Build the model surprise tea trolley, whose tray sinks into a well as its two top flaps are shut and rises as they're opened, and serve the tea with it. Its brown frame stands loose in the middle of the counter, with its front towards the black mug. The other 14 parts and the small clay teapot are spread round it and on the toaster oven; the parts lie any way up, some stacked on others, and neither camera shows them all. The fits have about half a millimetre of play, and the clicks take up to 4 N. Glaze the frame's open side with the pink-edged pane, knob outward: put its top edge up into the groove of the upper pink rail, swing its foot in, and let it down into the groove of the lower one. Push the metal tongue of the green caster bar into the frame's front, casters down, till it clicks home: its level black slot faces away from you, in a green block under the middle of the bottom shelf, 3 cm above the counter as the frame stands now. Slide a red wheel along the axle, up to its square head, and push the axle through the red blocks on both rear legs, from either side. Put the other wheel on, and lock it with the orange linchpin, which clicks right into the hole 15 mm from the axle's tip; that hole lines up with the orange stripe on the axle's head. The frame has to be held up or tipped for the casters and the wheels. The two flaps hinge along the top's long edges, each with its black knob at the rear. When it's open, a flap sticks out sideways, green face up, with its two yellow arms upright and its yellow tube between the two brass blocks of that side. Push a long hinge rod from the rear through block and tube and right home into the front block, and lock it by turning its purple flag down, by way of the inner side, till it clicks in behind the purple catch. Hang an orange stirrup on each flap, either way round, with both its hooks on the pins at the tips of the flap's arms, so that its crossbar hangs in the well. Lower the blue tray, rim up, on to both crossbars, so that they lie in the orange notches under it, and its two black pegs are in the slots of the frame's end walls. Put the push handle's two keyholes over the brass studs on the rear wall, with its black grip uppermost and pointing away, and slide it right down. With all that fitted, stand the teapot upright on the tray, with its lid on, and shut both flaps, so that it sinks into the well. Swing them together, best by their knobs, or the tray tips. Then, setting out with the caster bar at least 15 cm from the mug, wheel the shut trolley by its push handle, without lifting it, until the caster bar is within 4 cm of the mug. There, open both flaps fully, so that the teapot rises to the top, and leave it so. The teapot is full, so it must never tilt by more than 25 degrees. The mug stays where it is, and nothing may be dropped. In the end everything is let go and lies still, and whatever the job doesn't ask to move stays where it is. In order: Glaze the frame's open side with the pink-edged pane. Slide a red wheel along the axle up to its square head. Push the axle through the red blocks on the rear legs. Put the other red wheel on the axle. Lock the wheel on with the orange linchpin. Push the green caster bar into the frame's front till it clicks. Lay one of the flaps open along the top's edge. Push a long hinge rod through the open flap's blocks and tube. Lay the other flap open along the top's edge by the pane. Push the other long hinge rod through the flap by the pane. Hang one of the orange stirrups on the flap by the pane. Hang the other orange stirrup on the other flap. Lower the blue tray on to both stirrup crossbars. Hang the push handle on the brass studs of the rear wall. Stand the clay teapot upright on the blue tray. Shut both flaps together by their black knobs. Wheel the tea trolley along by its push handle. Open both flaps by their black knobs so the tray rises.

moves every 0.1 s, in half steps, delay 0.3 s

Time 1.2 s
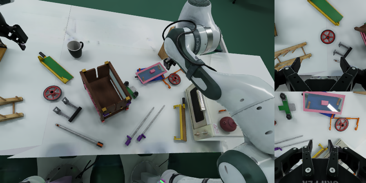C563 R575648355516599501576487564044e596587240 L399630342498600495600502500088e406582228

R486556534500446482500
R485554536498446481500
R485554536498446481500
R483554535496446481500
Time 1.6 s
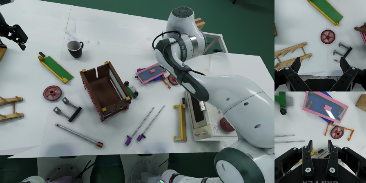C563 R572658360524597507553481583044e595588243 L399630342498600495600502500088e406582228

R483554535496446481500
R483554537494448480500
R483554537494448480500
R481554537492448480500
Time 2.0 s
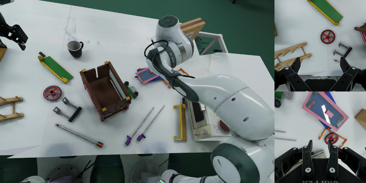C563 R569667365531594512528479594044e594590246 L399630342498600495600502500088e406582228

R481554539493448478500
R481554539491448477500
R479554538491450477500
R479554538489450477500
